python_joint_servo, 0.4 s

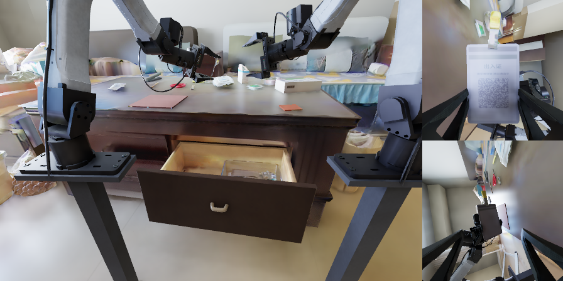R joints 16 104 54 32 -37 82, 437 -76 159, 56 79 -25, -19 -17 -97, 97. L joints -17 112 64 22 44 -60, 448 51 137, 42 -85 -31, -4 -36 93, 78. Camera -315 8 225, 89 7 -46, 6 -100 -3
right.servo_j([0.282, 1.823, 0.943, 0.557, -0.647, 1.424])
right.gripper.move(0.097)
left.servo_j([-0.300, 1.955, 1.123, 0.385, 0.760, -1.053])
left.gripper.move(0.078)

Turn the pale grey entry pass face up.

right.servo_j([0.302, 1.686, 0.995, -0.007, -0.323, 1.383])
right.gripper.move(0.092)
left.servo_j([-0.357, 1.952, 1.320, -0.196, 0.500, -0.673])
left.gripper.move(0.074)
